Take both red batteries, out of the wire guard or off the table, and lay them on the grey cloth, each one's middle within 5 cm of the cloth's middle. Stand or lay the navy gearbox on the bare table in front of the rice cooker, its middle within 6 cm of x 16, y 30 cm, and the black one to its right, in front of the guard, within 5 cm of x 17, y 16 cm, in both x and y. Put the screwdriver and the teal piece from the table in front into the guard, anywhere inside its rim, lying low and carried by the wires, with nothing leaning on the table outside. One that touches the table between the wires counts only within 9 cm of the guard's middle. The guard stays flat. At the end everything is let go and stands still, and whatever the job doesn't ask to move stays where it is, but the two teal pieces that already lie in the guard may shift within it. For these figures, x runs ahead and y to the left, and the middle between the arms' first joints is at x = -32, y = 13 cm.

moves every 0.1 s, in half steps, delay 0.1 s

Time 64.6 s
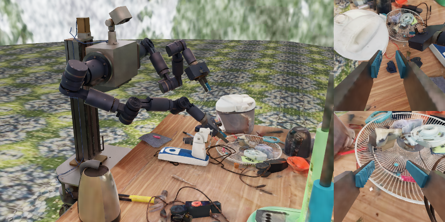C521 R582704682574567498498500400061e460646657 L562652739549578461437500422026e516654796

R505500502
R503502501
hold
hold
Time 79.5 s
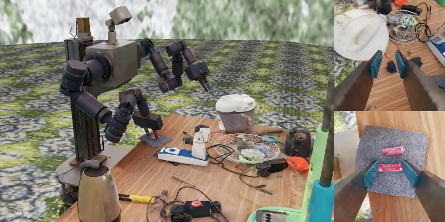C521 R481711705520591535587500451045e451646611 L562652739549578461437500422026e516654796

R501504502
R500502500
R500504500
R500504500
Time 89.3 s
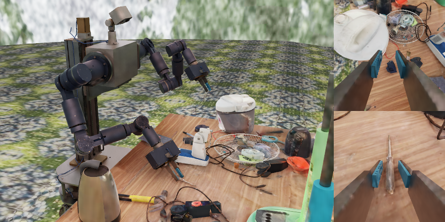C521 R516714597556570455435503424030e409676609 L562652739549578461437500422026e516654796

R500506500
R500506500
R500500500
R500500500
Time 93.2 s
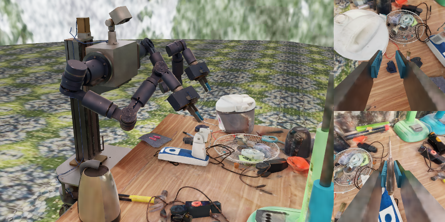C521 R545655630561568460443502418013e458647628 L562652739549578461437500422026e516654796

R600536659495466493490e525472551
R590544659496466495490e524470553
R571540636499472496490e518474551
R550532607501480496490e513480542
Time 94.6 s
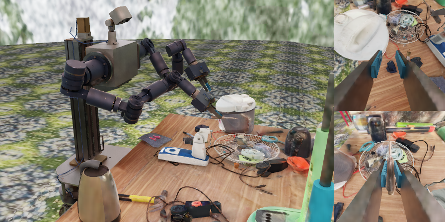C521 R571668671575564481473503404013e464640643 L562652739549578461437500422026e516654796

R548560504503484501490e493520522
R546570503503484501490e491522522
R540578500500484500490e490522525
R532580499500484500490e489522523
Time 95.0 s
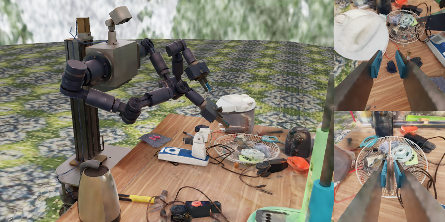C521 R581682672576565491484504401013e462644647 L562652739549578461437500422026e516654796

R523578498500484500490e489520521
R514570497497486499490e490518519
R504556501498490501490e492512513
R501534502e496506508
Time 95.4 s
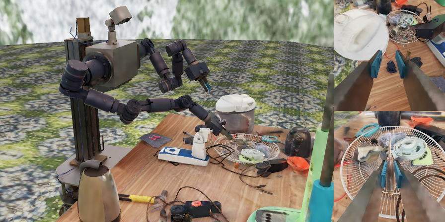C521 R586699671576564498496502400013e460648651 L562652739549578461437500422026e516654796

R500512500e497504503
hold
hold
hold
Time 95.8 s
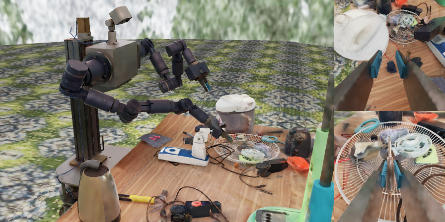C521 R586701671576565499496503400013e459648652 L562652739549578461437500422026e516654796

hold
R500506500
R500512500
R497518499
R497522499
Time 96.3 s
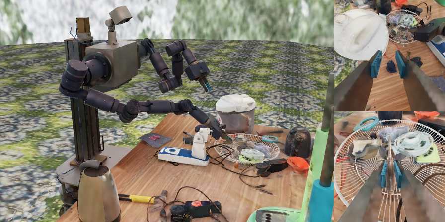C521 R586702671576565499496503400013e459648653 L562652739549578461437500422026e516654796

R498522501
R498522501499498498490
R498520501
R499516503
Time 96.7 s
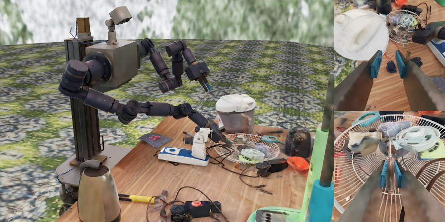C521 R585707671577564500497503400013e458649654 L562652739549578461437500422026e516654796

R500512500
R501512502
R500510500
R500506500
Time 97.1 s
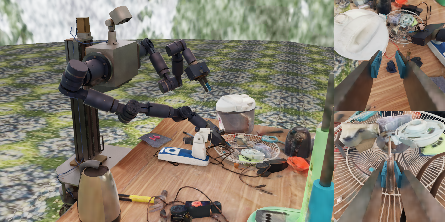C521 R585710671577564500497503400013e458650656 L562652739549578461437500422026e516654796

R500504500
R501504502
R501502502502500499516
R500500500502500499516
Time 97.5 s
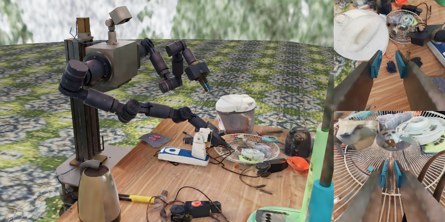C521 R585711671577564500497503400021e458649656 L562652739549578461437500422026e516654796

R500498500500500500506
hold
hold
hold
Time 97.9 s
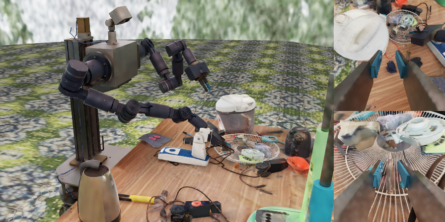C521 R585711671577564500497503400028e458650656 L562652739549578461437500422026e516654796

R500496500
R500492500
R489472506
R478456510498502501500e495514444
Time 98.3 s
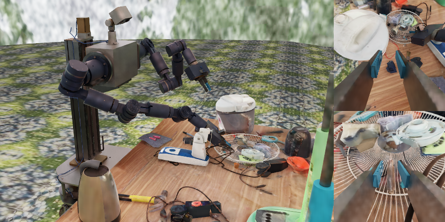C521 R584708673577564500498503400028e458651653 L562652739549578461437500422026e516654796

R463444516498504501500e492516443
R449442517496504501500
R444436521
R442438521496502501500
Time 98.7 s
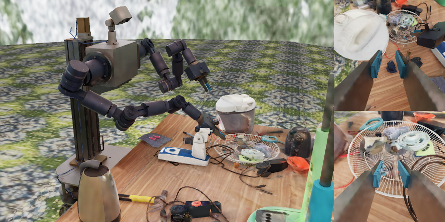C521 R574695677576564497495501400028e456654645 L562652739549578461437500422026e516654796

R441438519497500503500
R439436520499496504500
R442440517
R445442518501498502500
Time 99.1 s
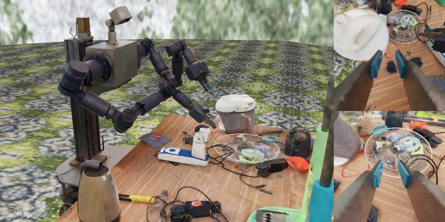C521 R561681681575566497496500400028e454656642 L562652739549578461437500422026e516654796

R460460512
R475474507e498506511
R489488504e498506511
R497498503
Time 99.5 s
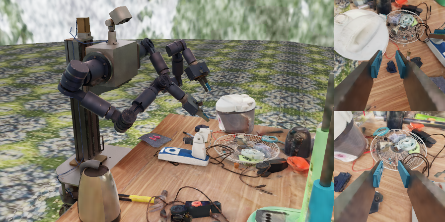C521 R555675683575567498497500400028e454657642 L562652739549578461437500422026e516654796

hold
hold
hold
hold
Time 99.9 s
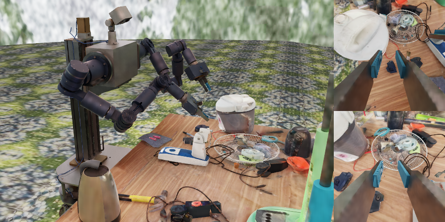C521 R555675683575566498497501400028e454657642 L562652739549578461437500422026e516654796

hold
hold
hold
hold
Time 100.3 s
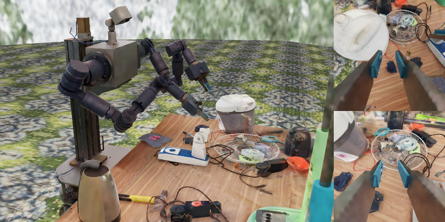C521 R555675683575567498497501400028e454657642 L562652739549578461437500422026e516654796

hold
hold
hold
hold
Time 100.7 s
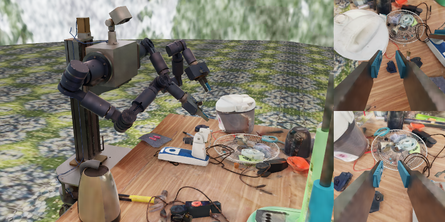C521 R555675683575567498497500400028e454657642 L562652739549578461437500422026e516654796

done
